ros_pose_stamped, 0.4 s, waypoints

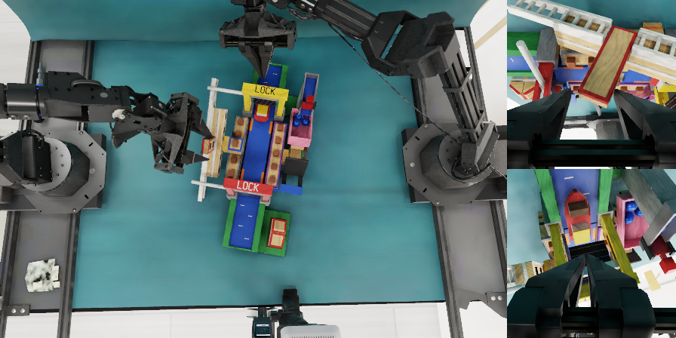R 189 -20 163, -48 -13 -86, -20 -95 26, 0. L 22 108 154, -10 -50 -86, 98 -19 0, 43. Camera -164 7 800, 21 0 -98, -2 -100 0
right_pose: {position: {x: 0.1892, y: -0.0201, z: 0.1628}, orientation: {x: 0.957, y: -0.129, z: -0.239, w: 0.102}}
right_gripper: {position: 0.0000}
left_pose: {position: {x: 0.0223, y: 0.1081, z: 0.1544}, orientation: {x: 0.742, y: 0.615, z: -0.206, w: 0.169}}
left_gripper: {position: 0.0429}

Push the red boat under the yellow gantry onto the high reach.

right_pose: {position: {x: 0.1785, y: -0.0214, z: 0.1199}, orientation: {x: 0.952, y: -0.127, z: -0.258, w: 0.110}}
left_pose: {position: {x: 0.0223, y: 0.1081, z: 0.1544}, orientation: {x: 0.743, y: 0.614, z: -0.206, w: 0.169}}
left_gripper: {position: 0.0445}
